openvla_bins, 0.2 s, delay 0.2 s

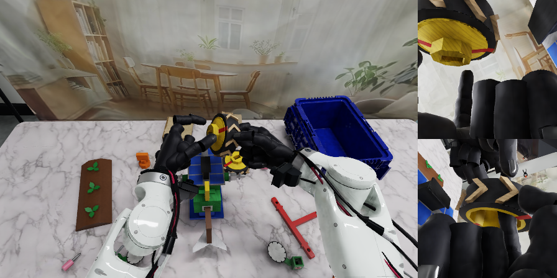R 55 -13 561, -81 -47 -36, 39 2 -92, 13, tips -10 -146 193, 0 -157 183, -30 -137 94, -13 -136 82, 2 -128 80. L -3 -9 583, 93 -36 11, -30 -53 80, 54, tips -48 132 191, -36 192 188, -29 139 86, -18 136 76, 1 130 70. Camera 715, 0 -68 -73

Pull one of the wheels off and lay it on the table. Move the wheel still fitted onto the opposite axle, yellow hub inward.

149 132 138 115 127 128 12 128 128 128 128 128 128 128 128 128 128 128 128 128 128 128 123 129 127 128 128 128 154 128 128 128 128 128 128 128 128 128 128 128 128 128 128 128
